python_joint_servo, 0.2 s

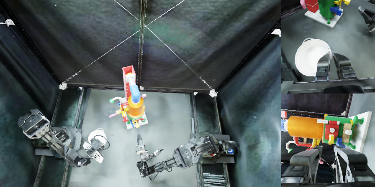R joints 23 40 6 -80 100 -137, 37 -18 129, 99 17 2, 4 -9 -100, 23. L joints -41 -9 54 57 63 -131, -19 203 93, 59 -47 -66, -61 -79 3, 2. Camera -207 7 1226, 44 -2 -90, 4 -100 4
right.servo_j([0.398, 0.690, 0.112, -1.404, 1.749, -2.398])
right.gripper.move(0.023)
left.servo_j([-0.720, -0.154, 0.939, 0.999, 1.099, -2.290])
left.gripper.move(0.002)

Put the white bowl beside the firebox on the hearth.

right.gripper.move(0.024)
left.servo_j([-0.528, -0.178, 1.009, 1.154, 0.933, -2.230])
left.gripper.move(0.000)
